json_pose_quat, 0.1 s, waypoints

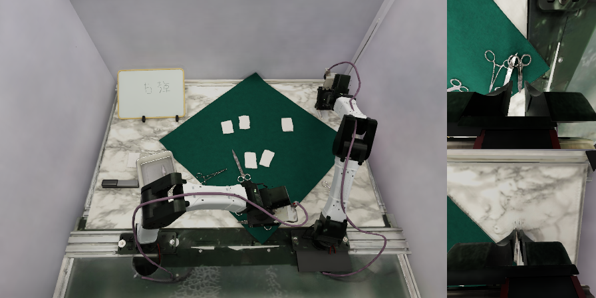R 607 -419 18, 71 3 -70, 2 -100 -3, 11. L 70 -83 42, -1 -33 -94, -100 3 0, 31. Camera -154 41 950, 49 -1 -87, -2 -100 0
{"right": {"position": [0.607, -0.419, 0.018], "rotation": [0.017, -0.922, -0.003, -0.386], "gripper": 0.011}, "left": {"position": [0.070, -0.083, 0.042], "rotation": [0.121, 0.687, -0.707, 0.116], "gripper": 0.031}}

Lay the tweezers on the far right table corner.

{"right": {"position": [0.617, -0.428, 0.028], "rotation": [0.005, -0.911, -0.007, -0.413], "gripper": 0.000}, "left": {"rotation": [0.118, 0.688, -0.706, 0.117]}}
